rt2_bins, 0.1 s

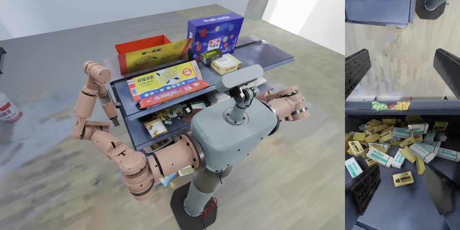R 459 -63 58, 78 24 -58, 29 -96 0, 57. L 423 408 305, -2 -2 -100, -100 -6 2, 82. Camera -227 369 1003, 58 -29 -76, -45 -89 0

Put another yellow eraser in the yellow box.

0 129 130 122 129 129 138 87 128 128 128 128 128 128 3
